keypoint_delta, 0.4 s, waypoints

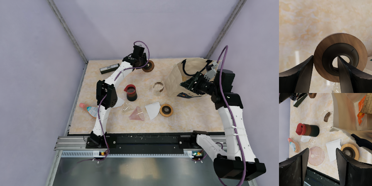R 244 578 379, -46 47 75, 74 68 3, 52. L 10 697 650, 26 65 72, 95 -32 -5, 45. Camera 854, -3 87 50, 100 3 0

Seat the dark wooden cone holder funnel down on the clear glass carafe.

R500493511490489496488503495 L511493499481488511569465507
